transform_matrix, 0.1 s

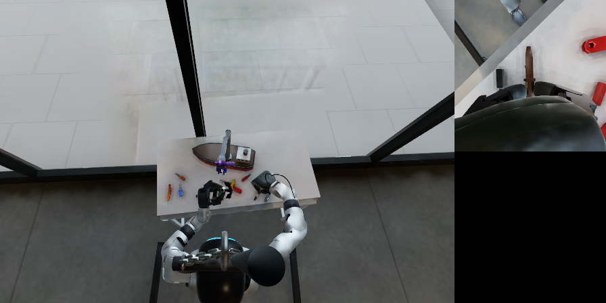R 316 -186 34, -25 10 -96, 61 79 -8, 10, tips -28 78 129, -22 89 127, -57 44 58. L 274 -4 197, 11 -87 48, 78 38 50, 18, tips 22 65 120, 22 86 124, 50 34 46. Camera 26 -8 1100, 42 -2 -91, -2 -100 1
right matrix: -0.757 0.605 -0.247 0.316 0.602 0.792 0.096 -0.186 0.254 -0.076 -0.964 0.034; gripper: 0.010; thumb: -0.028 0.078 0.129; index: -0.022 0.089 0.127; middle: -0.057 0.044 0.058
left matrix: 0.612 0.783 0.112 0.274 -0.322 0.376 -0.869 -0.004 -0.722 0.496 0.482 0.197; gripper: 0.018; thumb: 0.022 0.065 0.120; index: 0.022 0.086 0.124; middle: 0.050 0.034 0.046

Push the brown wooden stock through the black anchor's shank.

right matrix: -0.788 0.572 -0.226 0.313 0.545 0.820 0.177 -0.163 0.286 0.016 -0.958 0.067; gripper: 0.000
left matrix: 0.689 0.718 0.099 0.266 -0.277 0.387 -0.879 -0.006 -0.670 0.578 0.466 0.196; gripper: 0.000; index: 0.022 0.087 0.124
